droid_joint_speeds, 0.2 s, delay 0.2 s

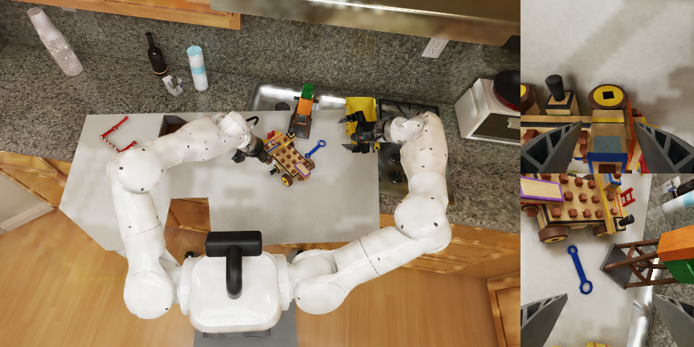R joints -120 34 101 -65 50 -48 51, 531 -385 205, 47 52 -71, 72 24 65, 82. L joints -36 -79 42 -82 52 -40 5, 515 -91 105, 28 -38 -88, 80 60 0, 49. Camera -117 -39 1085, 48 -3 -88, -3 -100 2

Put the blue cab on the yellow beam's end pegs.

[0.00, 0.00, 0.00, 0.00, 0.00, 0.00, 0.00, 0.05, 0.07, -0.05, 0.01, 0.06, 0.00, 0.03, 0.00, 0.44]
